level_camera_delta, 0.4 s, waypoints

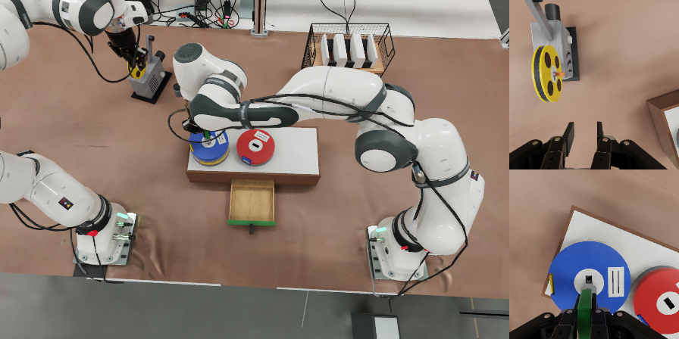R -153 885 519, 1 100 -3, 93 0 36, 14. L -397 817 745, 0 100 2, 93 1 -38, 32. Camera 1116, 1 92 40, 100 -1 0

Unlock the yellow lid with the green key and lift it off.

R495501503504499501487 L499501502499500500499
